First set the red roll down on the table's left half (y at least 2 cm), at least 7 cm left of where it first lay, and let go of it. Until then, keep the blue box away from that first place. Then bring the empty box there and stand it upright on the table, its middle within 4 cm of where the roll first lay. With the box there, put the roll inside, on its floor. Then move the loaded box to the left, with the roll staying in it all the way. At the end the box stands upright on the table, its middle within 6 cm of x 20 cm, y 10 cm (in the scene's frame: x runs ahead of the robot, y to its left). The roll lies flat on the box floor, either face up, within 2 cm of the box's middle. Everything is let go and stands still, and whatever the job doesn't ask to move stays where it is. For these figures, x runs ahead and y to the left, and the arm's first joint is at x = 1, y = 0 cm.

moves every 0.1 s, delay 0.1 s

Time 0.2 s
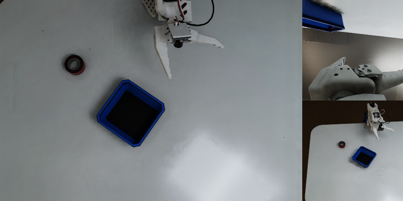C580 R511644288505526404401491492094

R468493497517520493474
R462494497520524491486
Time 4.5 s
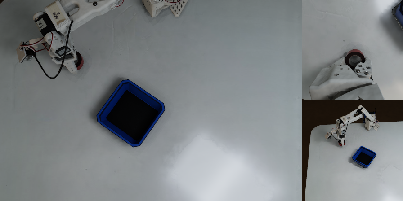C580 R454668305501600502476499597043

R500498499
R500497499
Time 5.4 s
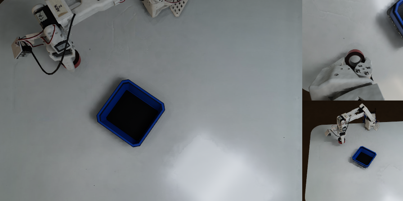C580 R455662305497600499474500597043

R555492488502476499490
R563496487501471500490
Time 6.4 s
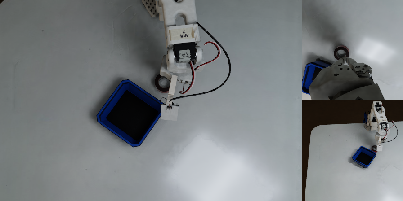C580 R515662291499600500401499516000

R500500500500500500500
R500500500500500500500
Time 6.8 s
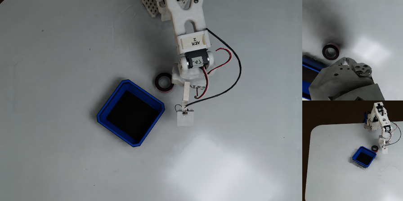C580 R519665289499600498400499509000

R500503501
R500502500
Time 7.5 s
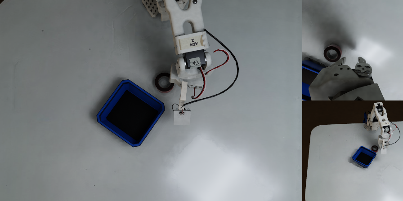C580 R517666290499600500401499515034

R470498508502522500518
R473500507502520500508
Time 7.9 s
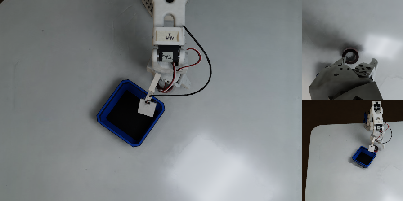C580 R506665293499600503409498542057

R493502502500505500500
R496500500
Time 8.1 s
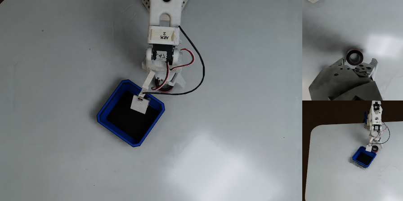C580 R505666294499600504411497546057

R498499500
hold
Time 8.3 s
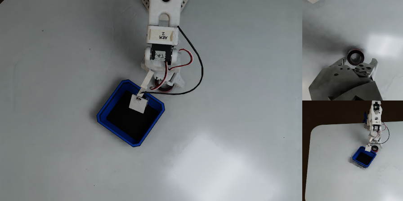C580 R504666294499600504412497547057

R498499499
hold
hold
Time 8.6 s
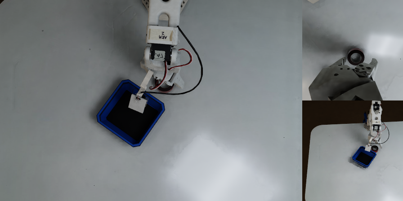C580 R504666294499600504412497547057

hold
hold
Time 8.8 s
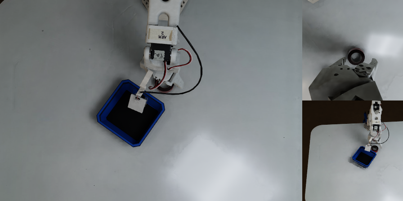C580 R504666294499600504412497548057

hold
R499508500
R498517499500501500500
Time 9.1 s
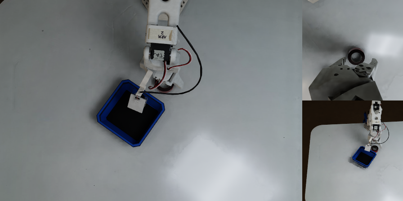C580 R503667294499600503412498548057

R498518501
R500516503
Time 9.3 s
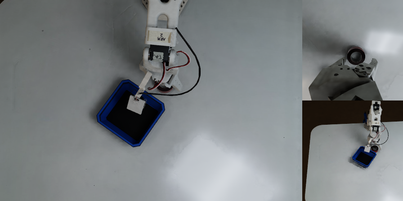C580 R503669293499600501413498549057

R502510502502499500488
R503504500502498500488
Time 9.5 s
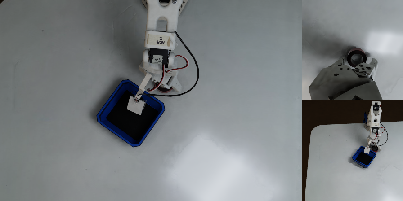C580 R503672293499600501413498549056

R503502500501498500460
R502502500501499500460
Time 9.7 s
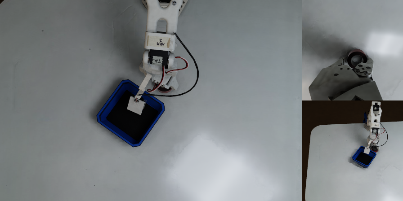C580 R503673294499600502413498549045

R502501500501499500460
R502501500501499500460
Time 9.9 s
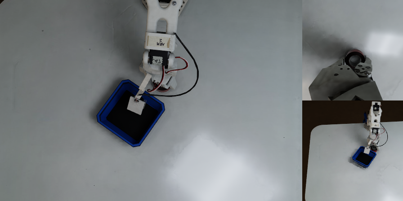C580 R503673294499600502413498549043

R501501500501499500460
R501496501
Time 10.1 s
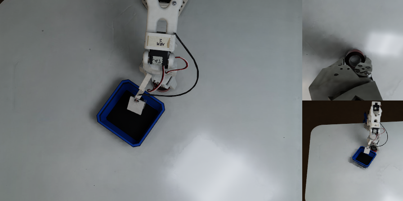C580 R503673294499600502413498549043

R501490500
R501484499
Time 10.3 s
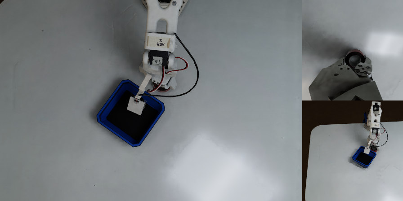C580 R503672294499600503413497549043

R501479499
R501485498
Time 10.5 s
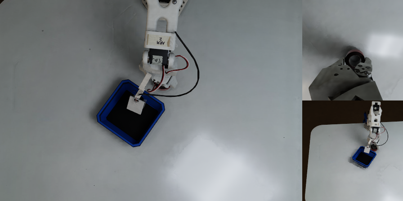C580 R503670294499600505413497549043

R501495498
hold
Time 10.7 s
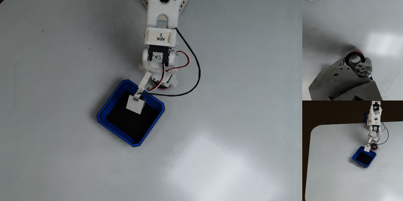C580 R503667294499600504413497549043

R501498500
R501498499
hold
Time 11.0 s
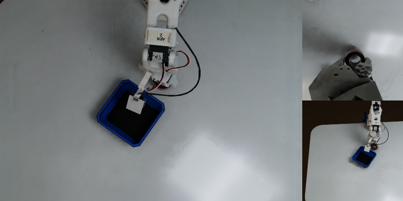C580 R503667294499600504413497549043

hold
hold
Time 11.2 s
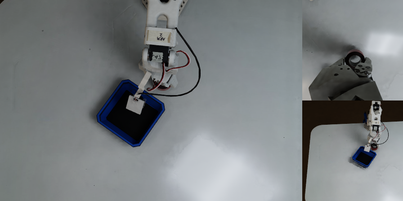C580 R503667293499600503413497549043

hold
R509500499500495500490
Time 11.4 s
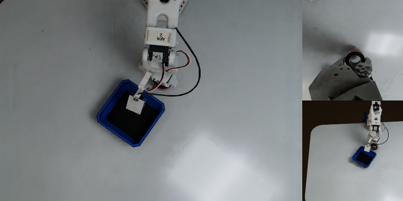C580 R503667294499600503413497549043

R517500498500490500490
R527502496500485500490
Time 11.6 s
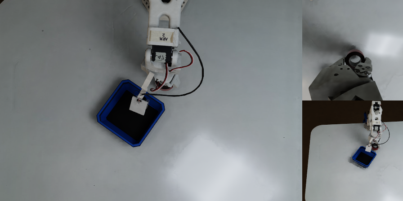C580 R505666293499600503410498544043

R533505495500481500490
R531512497501482500490
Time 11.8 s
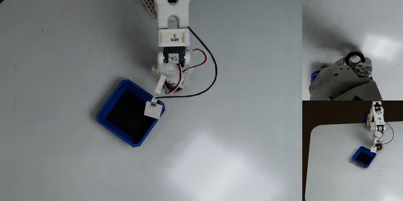C580 R511666292498600501406498533043

R526516497501486500490
R514515498501493500490
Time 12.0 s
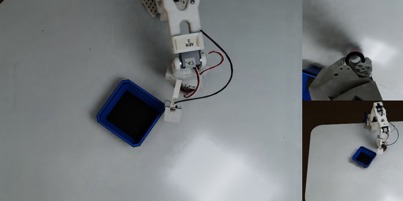C580 R516668291498600502403498524043

R505514500
R500509501501500500514
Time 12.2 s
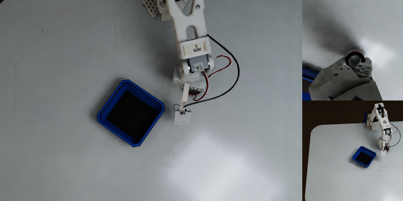C580 R520671290498600501402498517043

R500505502502500500511
R500503501501500500509
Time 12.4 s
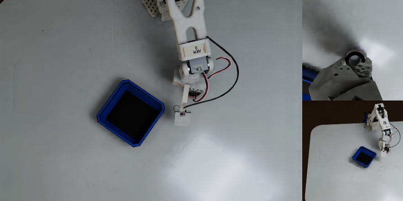C580 R520672290498600501402498517047

R500503501
R500503501
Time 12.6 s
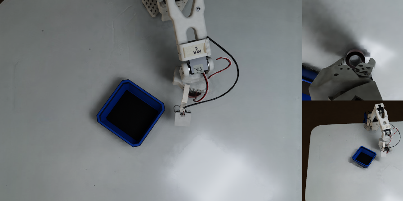C580 R520672290498600501401498517052

R499503501
R499502501
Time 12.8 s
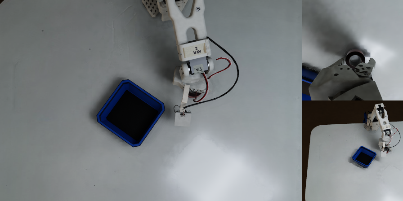C580 R520672290498600501401498517052

hold
hold
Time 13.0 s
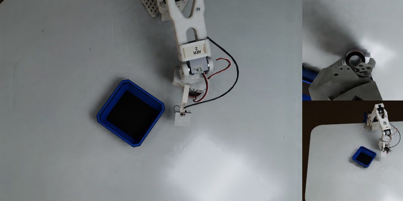C580 R520672290498600501401498517052

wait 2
R499490500
R498479499500501500500
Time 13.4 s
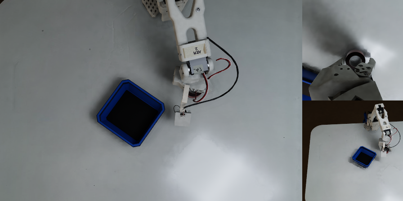C580 R520672291498600503401498517052

R490468488495508499475
R483461477489514497475
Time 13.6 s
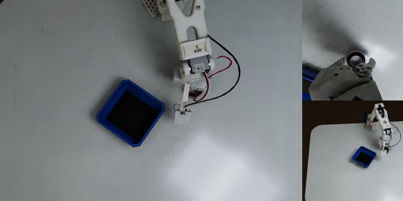C580 R519668290498600504402497518049

R471472463482522497483
R464484452477526497500
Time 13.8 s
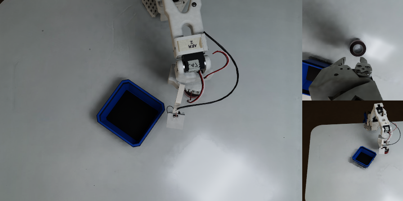C580 R516661285499600495404501528030

R464494457481522498500
R469500465486517499500
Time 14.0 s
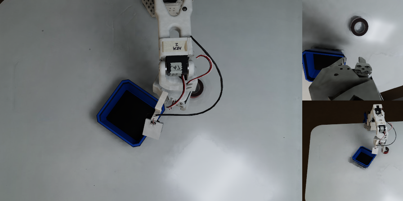C580 R510659277499598482409507541028

R478503476491512499500
R485504484495507500500
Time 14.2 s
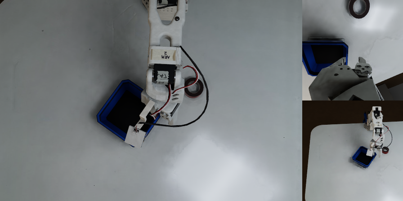C580 R503659269497596471415513551028

R492502492498504500500
R495499497
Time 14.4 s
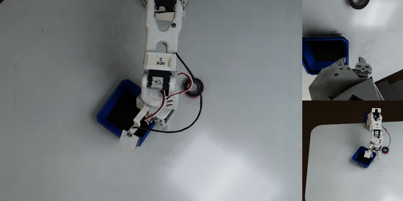C580 R501660267496595469417514553028

R496498499
R496498499
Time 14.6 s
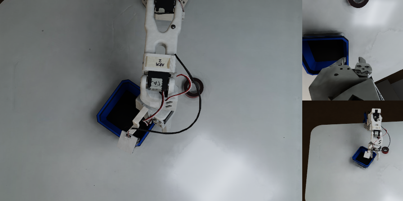C580 R501661266496595469417514554028

R496498499
R496498499
R498499499
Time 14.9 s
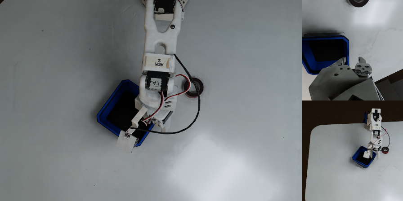C580 R501660266496595469417514554028

hold
hold
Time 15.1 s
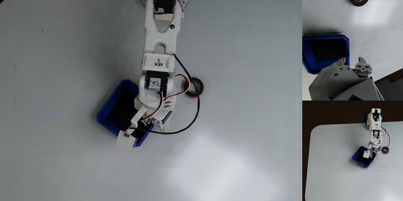C580 R501660266496595468418515555028

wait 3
R499507501
R497513501
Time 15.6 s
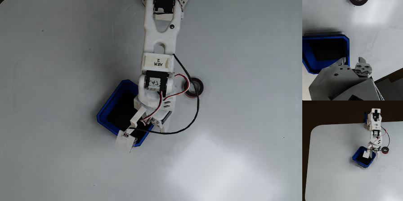C580 R500660266495594467418515555028

R497516504
R499513503
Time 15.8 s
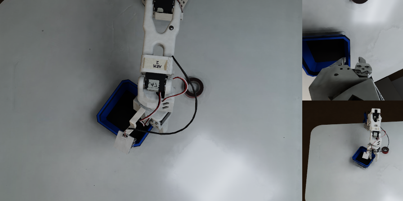C580 R500663266495594467418515555028

R502508501502498500482
R503503500501498500482
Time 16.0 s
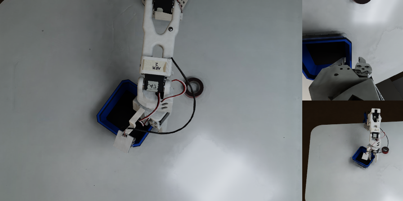C580 R499665266495594467418515556025

R503502500501498500477
R503501501501498500486
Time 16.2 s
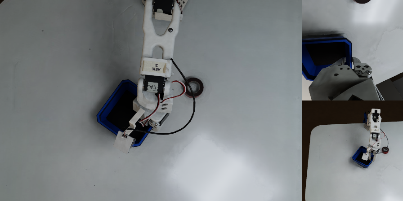C580 R499666266495594467418515556010

R503501501501499500493
R503501502501499500493
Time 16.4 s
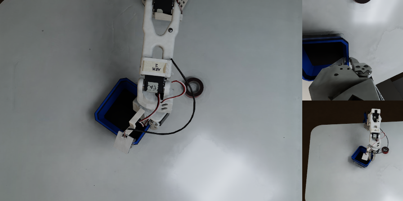C580 R499666266495594467418515556007

R502501501501498500493
R502496501
R502491501
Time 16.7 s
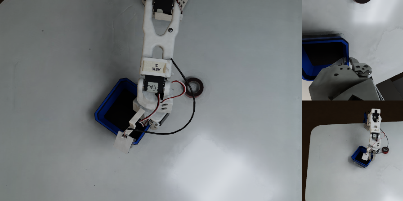C580 R499666266495594467418515556007

R501482500
R501476500499500500494
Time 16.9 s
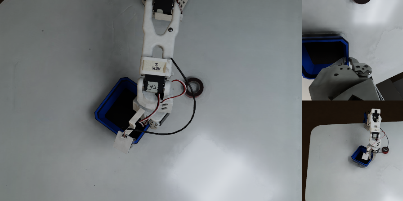C580 R499665266495595468418515556007

R501475497496500500494
R501479498497500500494
